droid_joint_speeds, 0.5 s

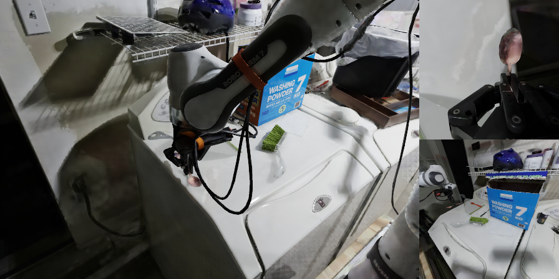R joints 3 9 23 -130 -8 139 41, 481 236 47, 0 0 -100, 14 99 0, 8. Camera 5 511 539, 66 -48 -57, -57 -82 3

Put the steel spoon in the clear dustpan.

[-0.01, -0.06, -0.08, 0.14, 0.05, -0.20, 0.43, 1.00]
